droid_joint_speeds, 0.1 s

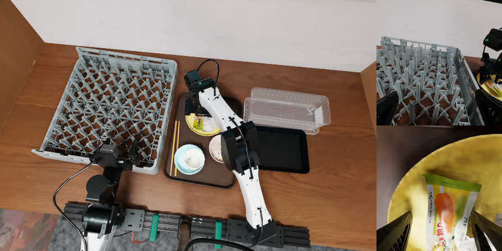R joints 31 145 125 -65 2 29, 450 -12 22, 9 1 -100, 1 -100 -1, 70. L joints -2 1 0 -7 0 -9, 243 243 177, 99 -2 -11, -1 -99 13, 91. Camera 41 7 899, 37 2 -93, 10 -100 2

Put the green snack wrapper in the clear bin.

[0.00, 0.10, 0.25, -0.11, -0.19, 0.03, 0.26, 0.00, 0.00, 0.00, 0.00, 0.00, 0.00, 0.00]
